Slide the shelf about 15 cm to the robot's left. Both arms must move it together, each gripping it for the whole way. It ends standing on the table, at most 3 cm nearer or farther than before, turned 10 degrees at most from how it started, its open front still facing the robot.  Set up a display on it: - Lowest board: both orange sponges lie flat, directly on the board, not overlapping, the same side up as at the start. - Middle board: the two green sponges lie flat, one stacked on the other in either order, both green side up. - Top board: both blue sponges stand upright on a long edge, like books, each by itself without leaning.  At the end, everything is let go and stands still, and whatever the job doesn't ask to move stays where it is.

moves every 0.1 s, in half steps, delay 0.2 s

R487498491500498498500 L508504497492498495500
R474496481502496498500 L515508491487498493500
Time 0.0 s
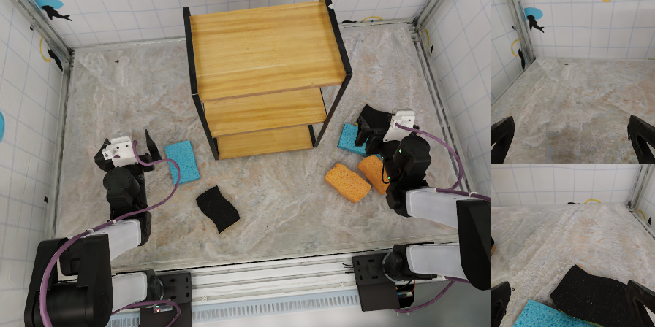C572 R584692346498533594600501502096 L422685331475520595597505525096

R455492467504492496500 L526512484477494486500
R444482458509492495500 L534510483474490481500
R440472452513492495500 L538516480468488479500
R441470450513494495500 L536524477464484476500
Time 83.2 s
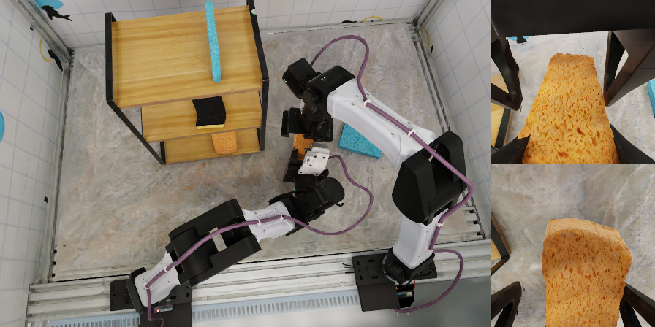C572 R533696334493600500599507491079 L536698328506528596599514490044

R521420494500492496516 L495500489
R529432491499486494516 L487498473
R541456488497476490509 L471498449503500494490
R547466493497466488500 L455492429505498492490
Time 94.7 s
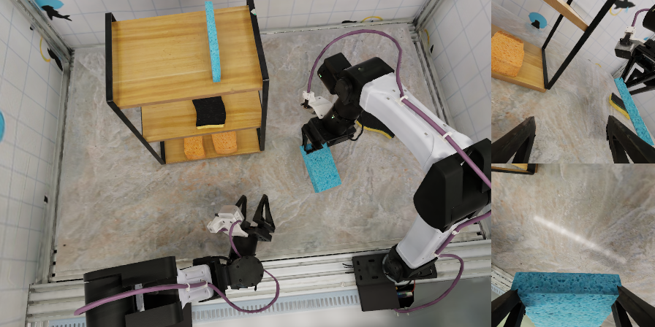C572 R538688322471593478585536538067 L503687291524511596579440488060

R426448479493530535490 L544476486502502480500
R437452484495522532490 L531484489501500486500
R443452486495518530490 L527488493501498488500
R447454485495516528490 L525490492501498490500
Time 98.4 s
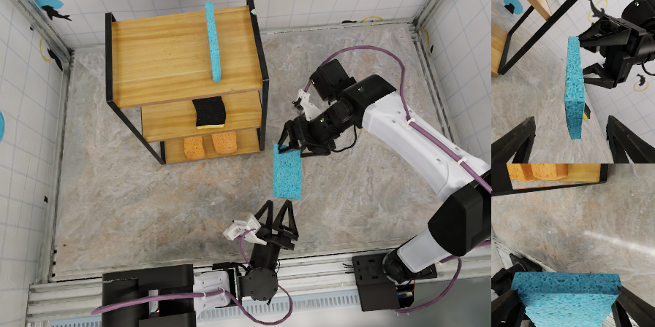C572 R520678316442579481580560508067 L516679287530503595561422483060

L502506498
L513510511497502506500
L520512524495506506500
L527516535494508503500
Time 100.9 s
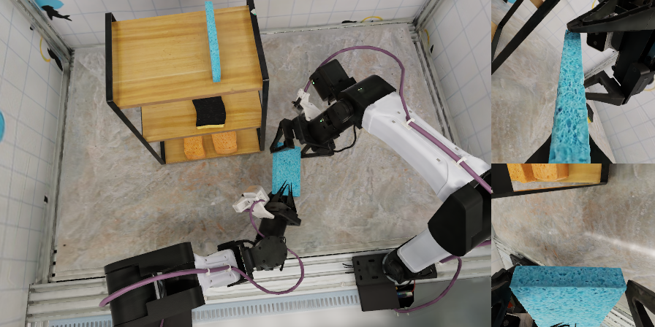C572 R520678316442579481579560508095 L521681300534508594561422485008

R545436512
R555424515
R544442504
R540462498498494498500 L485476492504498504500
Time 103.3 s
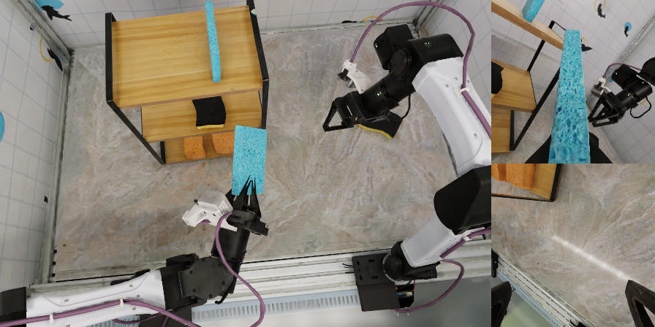C572 R551671331452587489578548540095 L499638291528494596580446473008

R557532530516476481500 L445442509502486524500
R567540537518472480500 L434430516501484526500
R557534534516478483500 L443440510502486516500
R557538536516476481500 L444452519500486520500
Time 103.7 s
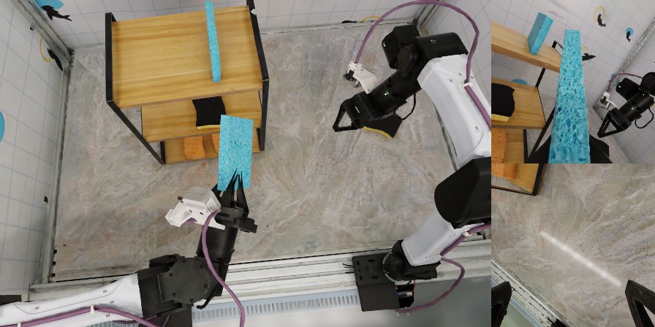C572 R558675333457590490576542549095 L492628292524494597586455476008

R559540538518474482500 L445460529496486524500
R566546543520472480500 L434448540495484526500
R557540536516478481500 L451454525496492518500
R557542534514478481500 L459470530492494519500
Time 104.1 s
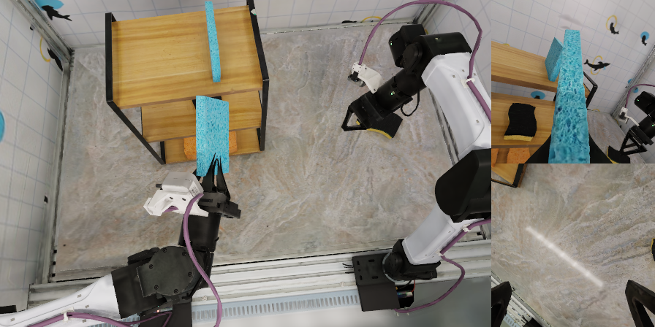C572 R564679337462592492572535559095 L484619296514496599592463485008

R557548532514476481500 L462480542486494523500
R565556534514474479500 L450474559484490523500
R558548528510480481500 L466478539487496515500
R555546530510478481500 L474490540483500514500
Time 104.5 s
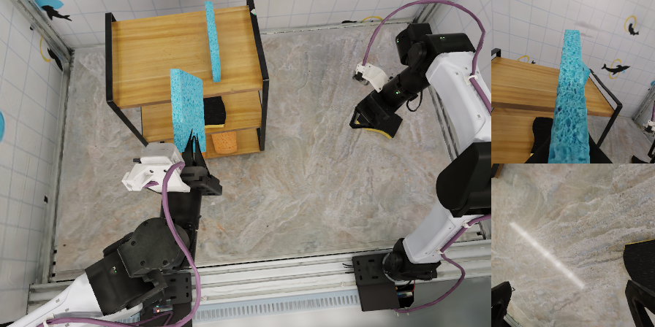C572 R570683342467594496568526569095 L475613304505500600596472495008

R555544530512476481500 L475494548478500516500
R563550532512474479500 L462484565478494516500
R556544526510480481500 L474486544485498509500
R554544525508480481500 L478492542483500510500
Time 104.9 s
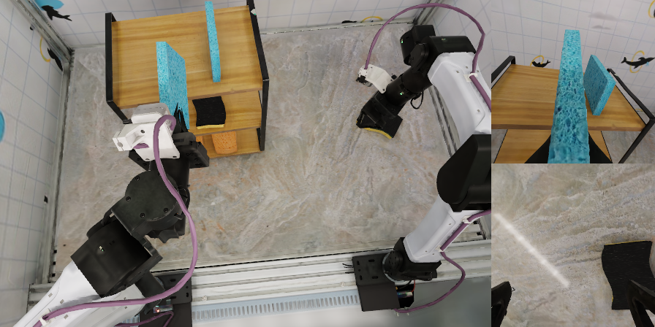C572 R575688346471596499562519576095 L469612314498511599598483503008

R552544525508480481500 L475490548479500510500
R556546528510478481500 L466482561479494512500
R552542521508482483500 L476484544483496508500
R546536519506486482500 L483492532485500507500
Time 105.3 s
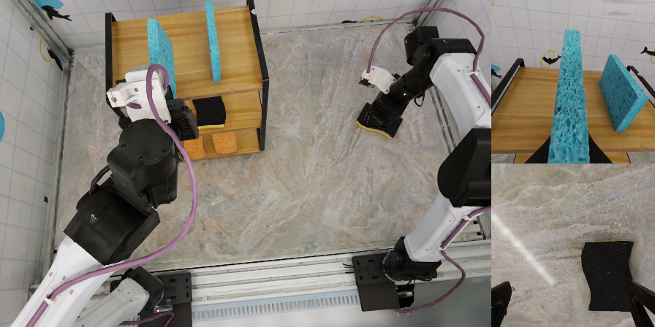C572 R580692349476597502556512582095 L464611325493522597599491509008

R541532516504488484500 L483492527487500505500
R537532514503488486500 L479486526492498503500
R537530512501490486500 L482484522494498501500
R535528509501492486500 L486482517496500502500
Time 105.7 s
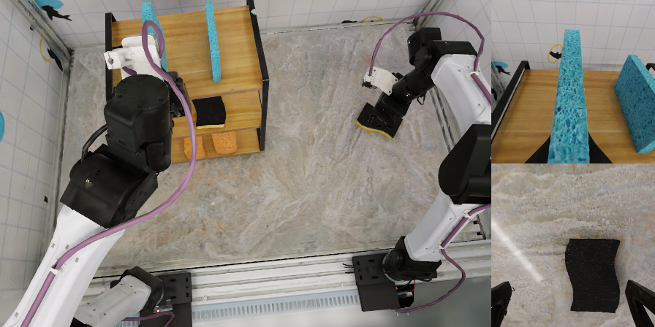C572 R584695352479598505551507586095 L461612333489531594599497512008

R531528507499494488500 L487480513
R530526505499494488500 L489480511500498500500
R530526505499494488500 L489480511
R532526503499496488500 L489478511502498500500
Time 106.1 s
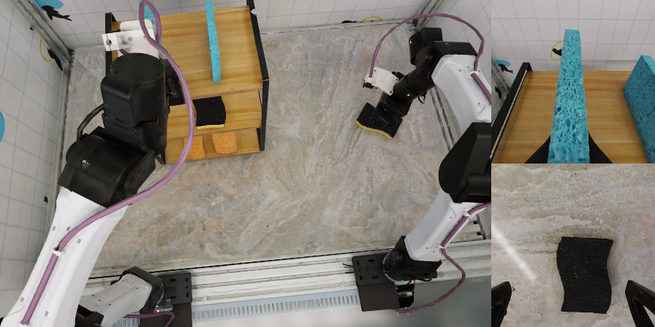C572 R586696353480598507548504588095 L459612337488535593599501513008

R532526503499496488500 L487478511502498500500
R530526503497496490500 L489476505
R526522503497498490500 L494476501
R524522500497498490500 L494476497504498496500
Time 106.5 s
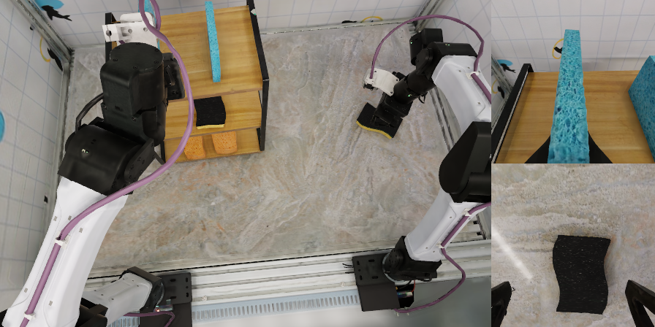C572 R587697354481598508546502589095 L458613339486538592599503513008

R524518502497498490500 L494476497507498495500
R524518502497498490500 L494474497507498495500
R524518500497500490500 L494476495507498495500
R524518500497500490500 L494476495507498495500
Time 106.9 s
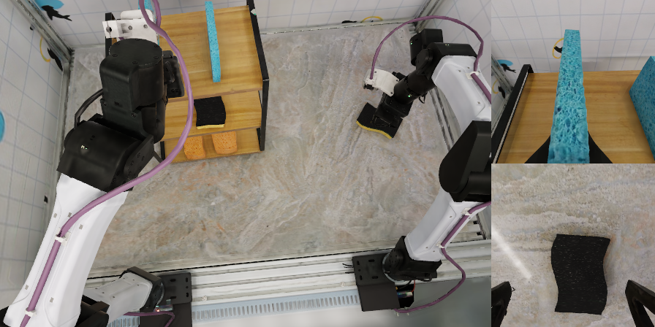C572 R587697354481598507546502589095 L458613339487538591599504513008

R522518500497500490500 L494476497509496495500
R522518500497500492500 L494476497509496495500
R522518500497500492500 L494474497509498495500
R522518500497500492500 L496476498509498495500
R522518500497500492500 L496476498509498495500
R522518500497500492500 L494474497509498495500
R520516500497500492500 L496476498509498495500
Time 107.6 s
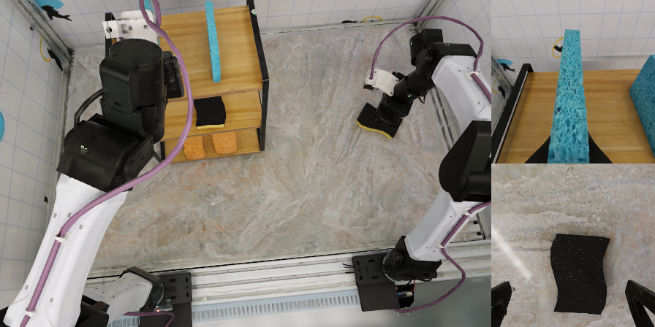C572 R587697354482598507546502589095 L458613339487539591599504513008

R514512499497500494500 L496476498509498495500
R508506499 L494474497509498495500
L494476497509498495500
L494474497509498495500
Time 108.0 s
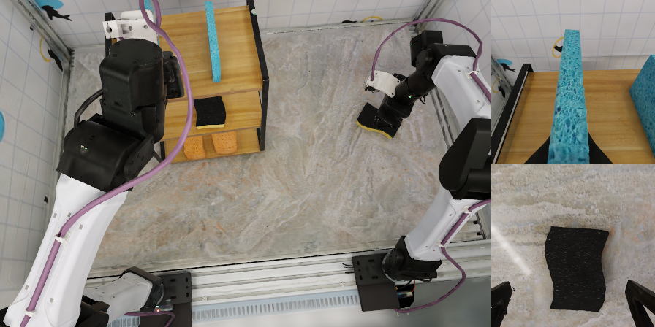C572 R589700354484599506546502589095 L458613339487539591599504513008

L494474497509496495500
R502520504500498498500 L492484499509496495500
R499540506 L490492501509496495500
R497558508 L490506503511498493500
R495566508500496498500 L487518505511498493500
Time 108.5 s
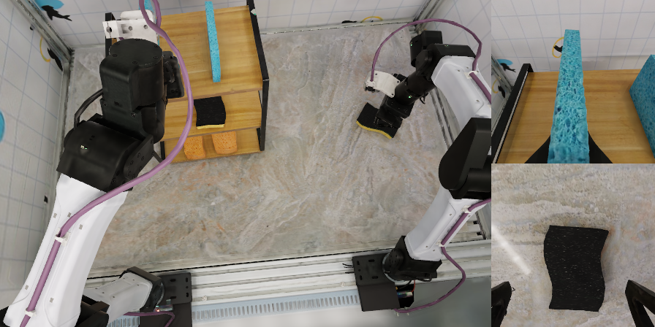C572 R590701354485599506546502589095 L458613339487539591599504513008

R495560512 L485516505515498491500
R493552513504496498500 L486496503521498490500
R491542513506498499500 L488486501523498488500
R491536511 L488492501519498490500
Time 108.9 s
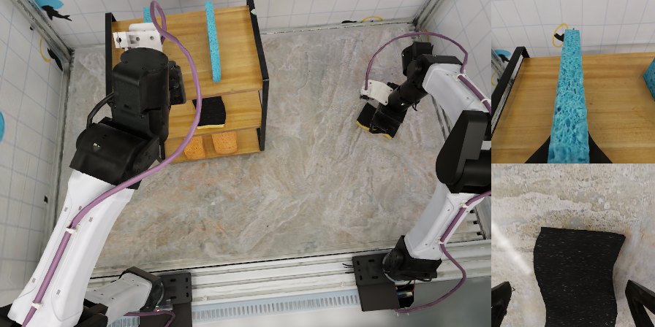C572 R590711354485599504545503589095 L457622341486542590599505513008

R491530509 L490496501515498491500
R491524509 L490498499513498493500
R491520507 L492498497511498495500
R492518503 L492502495506498497500
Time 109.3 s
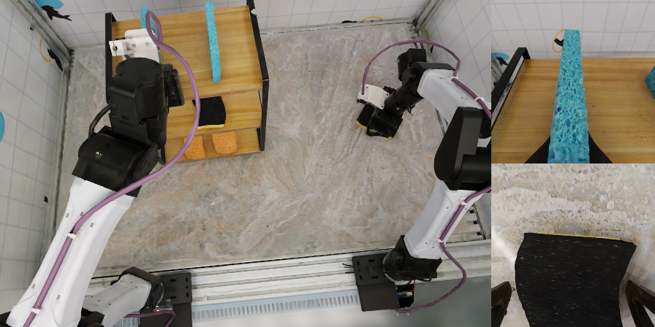C572 R590717355486599505545502589095 L456623341487537592599502514008

R490520499 L494502495
R490522497 L492504495
R490522495496498500460 L492506495504498496540
R491522491496498502460 L492506495504498496540
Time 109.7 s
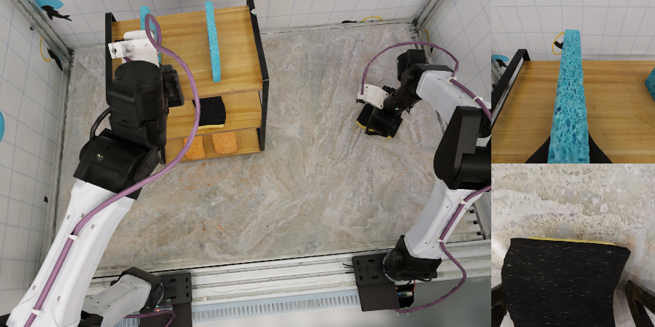C572 R590717356486599508545500589095 L456623341487535593599501514008

R491524489494498499476 L492500495504498496535
R491524489494498499495 L494484495509498495514
R489508489 L495476485511498495507
R491490489 L496472476511498495500
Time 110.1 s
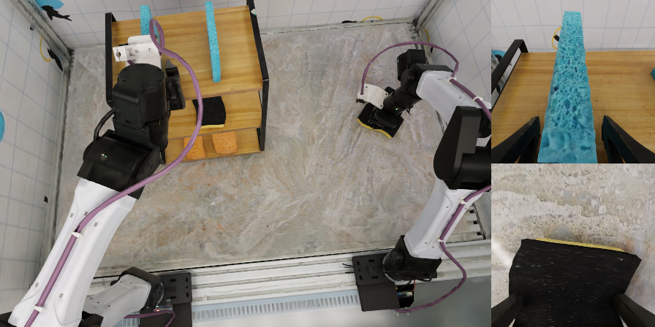C572 R590717356486599508545499589056 L456627341487538592599502514056

R491472491 L500468456511498495500
R491456491 L502464438509498495500
R491432493 L504464418509498495500
R490414495 L499466409507494495500
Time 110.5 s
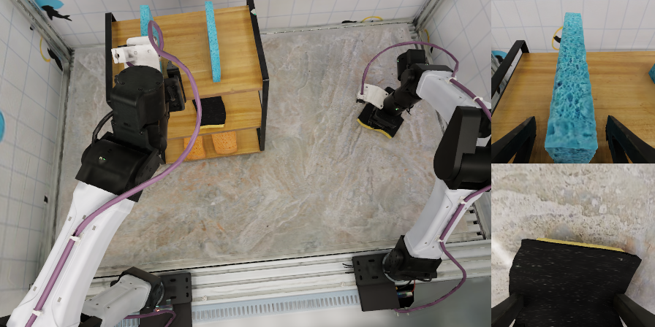C572 R590717356486599507545500589055 L456625339488537592599502513059

R481406490498504500500 L508490414507492495536
R472404483498510500500 L522510424506492497536
R458408476498518500500 L534536439506492497519
R446408479500524500500 L539544452506492497500
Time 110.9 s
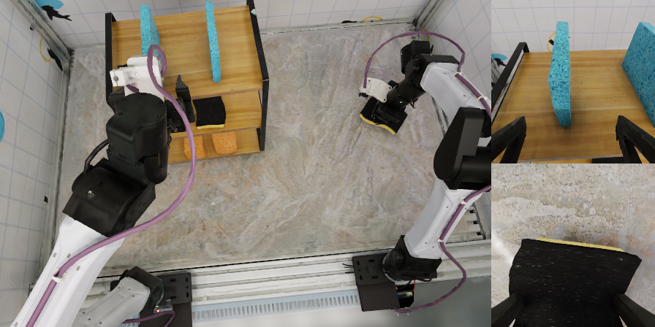C572 R590711357486599506546501589055 L461621328492534594600501508085

R449416483502524500500 L527532467511488495500
R449424483502528500500 L529520475517488490500
R451430483502530500500 L534514481521488486500
R448432481502534500500 L544516482524490484500
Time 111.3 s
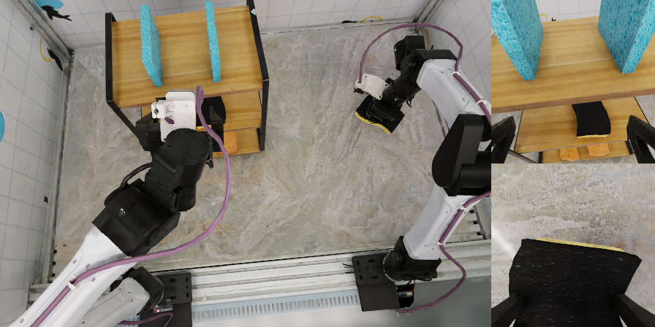C572 R584705355487599505552503585055 L471632320494538592600507504095

R442434478504536500500 L548520487524492484500
R440436476504538500500 L551524491524492484500
R440442472502538498500 L553530495524492484500
R458454474500530500500 L534512497520490482500
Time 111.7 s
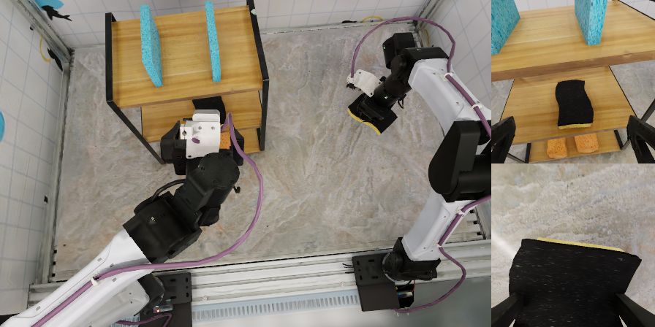C572 R577701354488599507563502578055 L480640317496534594600508501095

R459460470500532500500 L534510499520492482500
R455462467500536500500 L540512500522492480500
R445458466500538498500 L553530495522494484500
R450456473504530500500 L538522498517494486500
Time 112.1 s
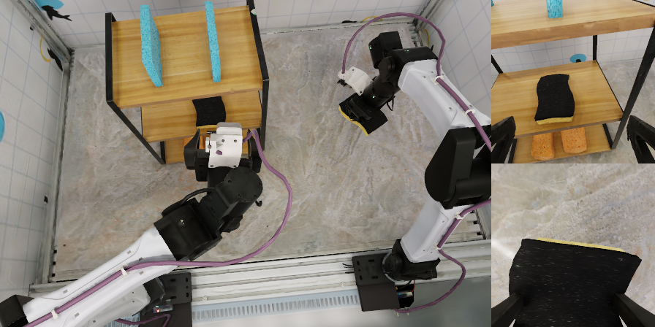C572 R571698352490599508573502568055 L488647316498530595600508500095

R452458473504532500500 L536518498518494484500
R455460471504536500500 L540514500520494482500
R449460471504540498500 L553530495520496484500
R456462476504532500500 L539524496515496487500
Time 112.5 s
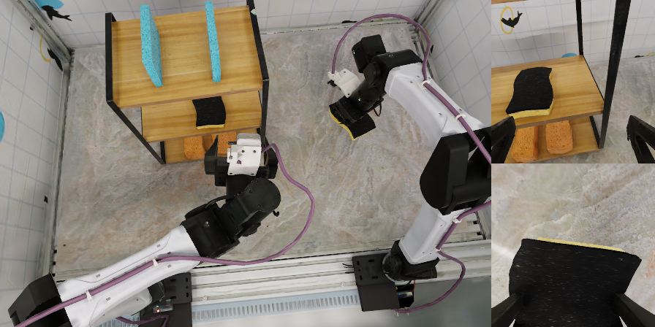C572 R563697350491599508581503558055 L496654315500526597600507498095

R456462476506534501500 L537518496517496486500
R458462476506536501500 L538516498520496484500
R450462473506540501500 L551532495517498486500
R456462476506530501500 L537524496515498489500
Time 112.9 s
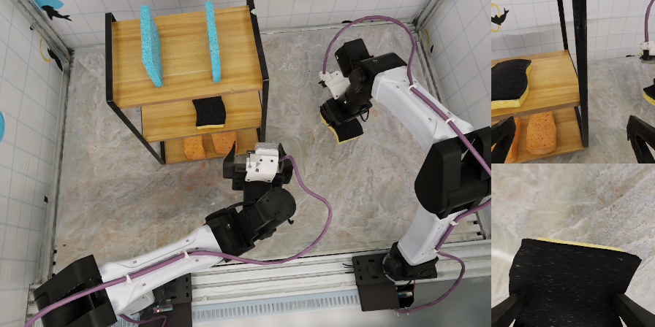C572 R556697347493599508588502547055 L505662315503522597600506496095

R458462476508532501500 L537520496515498487500
R460462478508536501500 L539518496517496486500
R452462475508538501500 L551534495515498487500
R460462480508530501500 L537522494513498487500
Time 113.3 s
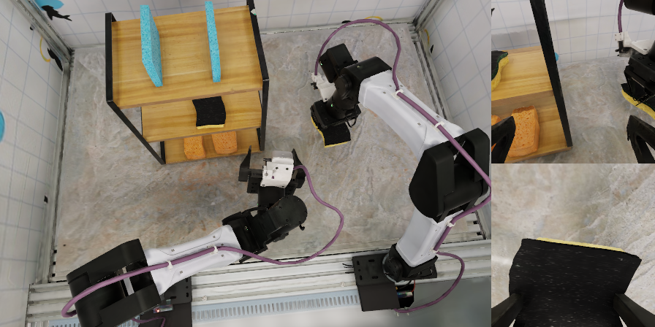C572 R549697345495599509594502534055 L513670315506519598599507493095

R462462480508532501500 L539510496514498483500
R465462485508532501500 L542502498516498479500
R463462484510532501500 L551512497516498481500
R465464487508528501500 L545508496514498483500
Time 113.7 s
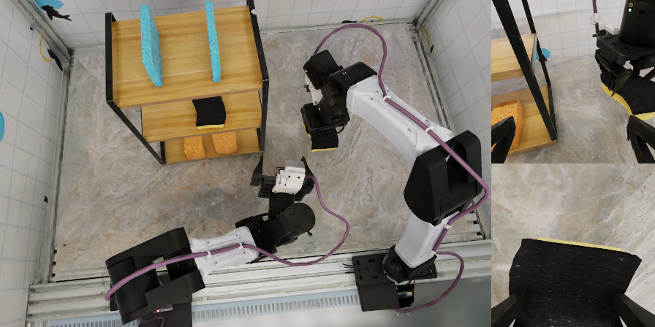C572 R543697342497599510598501522055 L520680314508517598599509490095

R471464489508524501500 L538496498514496481500
R475464493508522501500 L532484499514496479500
R479468492506520499500 L528486499512496481500
R481472490506516499500 L522490496510496485500
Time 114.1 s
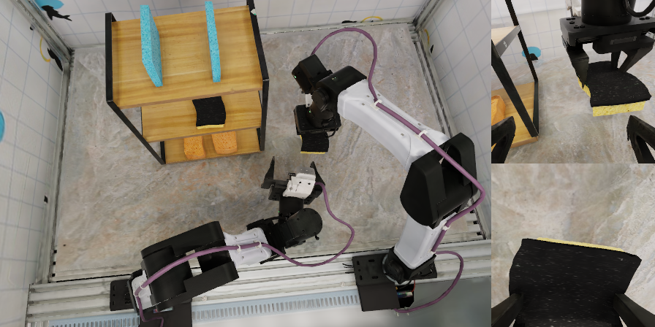C572 R538696340497599512599501511055 L527687314511514598599509488095

R483474490504514498500 L518488498510496485500
R487478491504512498500 L516488498510496485500
R487478493504512498500 L514488497507496487500
R487478493504512498500 L515490495507496487500
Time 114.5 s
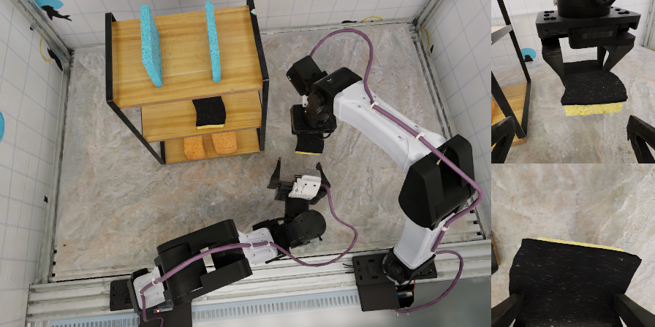C572 R536695339498599513600502505055 L531689314512511599599508487095

R485478492504510498500 L515490495507496487500
R487478493504508496500 L511488495507496487500
R491480493502506496500 L506486497505494486500
R494482495502504496500 L502480496505494486500
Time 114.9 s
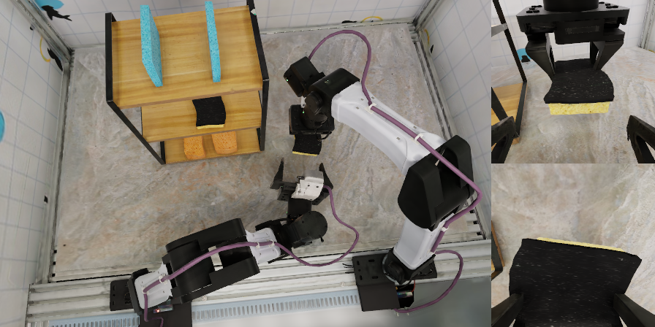C572 R535695339498599513600502502055 L533691314513510599599508486095

R496484496 L502478496505494486500
R497484494 L500482496505494488500
R497484494 L500482496505494488500
R497484494 L502482496505494488500
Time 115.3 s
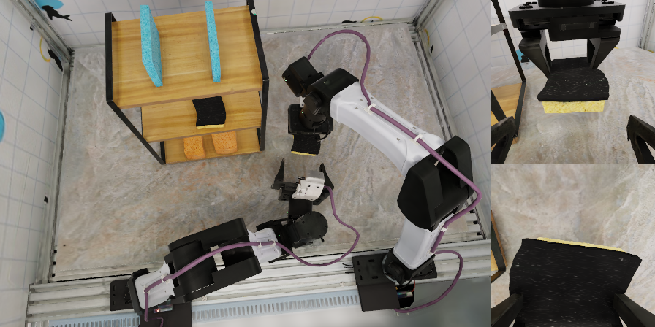C572 R534694339498599514600502501055 L533691314513509599599508487095

R496484496 L502482496505496488500
R496484496 L502482496503496488500
R496488496 L503484494503496488500
R497490494 L503484494503496488500
R496490496 L503484494503496488500
R496490496 L500484496503496488500
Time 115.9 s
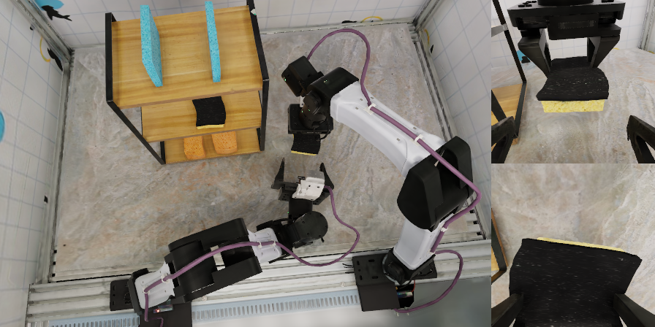C572 R534694339499599514600501500055 L533690314512509599599508487095

R496490496 L500484496503496488500
R496490496 L500486496503496488500
R496490496 L500486498503496488500
R496490496 L500486498503496488500
R496490496 L500486498503496488500
R496490496 L500486498503496488500
R496492498 L500486498503496488500
R498494498 L502488498503496490500
L500492498503498492500
hold
